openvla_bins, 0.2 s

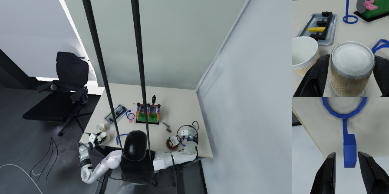R 396 353 917, 30 69 66, 28 -73 63, 28. L -355 319 917, 53 -37 76, 82 45 -35, 55. Camera 1026, 2 -63 -77

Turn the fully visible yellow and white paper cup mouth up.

126 123 122 128 128 128 88 134 117 128 133 132 117 165
